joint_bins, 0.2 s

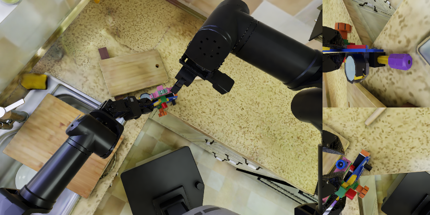R joints 73 -162 -71 -58 62 -82 7, 508 -141 172, -2 7 -100, -57 82 7, 35. L joints -74 36 -90 -86 -133 -24 37, 485 -32 83, 2 -70 -71, 100 2 0, 6. Camera 363 79 799, 13 -20 -97, -36 -92 14

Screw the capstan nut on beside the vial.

118 131 141 96 184 145 65 99 128 128 128 128 128 128 128 0
